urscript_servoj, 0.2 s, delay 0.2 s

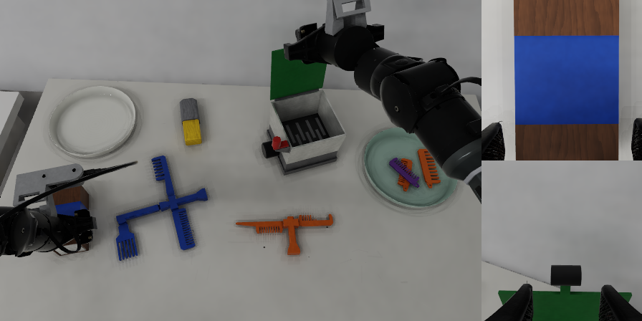R joints 20 118 -108 -2 26 0, 569 -49 270, 80 30 -52, 36 -93 0, 41. L joints 4 88 -38 5 24 -15, 292 355 45, 30 7 -95, 29 -96 2, 76. Camera 89 31 688, 50 4 -86, 7 -100 0
servoj([0.3560, 2.0540, -1.8918, -0.0308, 0.4557, 0.0036]) # right
rq_move(143) # right
servoj([0.0648, 1.5393, -0.6662, 0.0830, 0.4153, -0.2568]) # left
rq_move(49) # left

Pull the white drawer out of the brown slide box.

servoj([0.3560, 2.0574, -1.8918, -0.0308, 0.4557, 0.0036]) # right
rq_move(140) # right
servoj([0.0605, 1.5632, -0.6379, 0.1031, 0.3879, -0.2582]) # left
rq_move(48) # left
